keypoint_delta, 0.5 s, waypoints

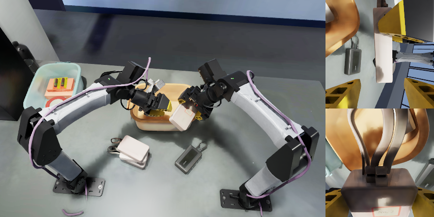R 120 639 447, -48 86 18, 73 51 -45, 72. L 26 613 414, 86 47 -19, 42 -87 -26, 58. Camera 863, 2 82 57, 100 -3 0

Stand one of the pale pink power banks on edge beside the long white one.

R500500500530521481470479519 L536511495502499501496506500
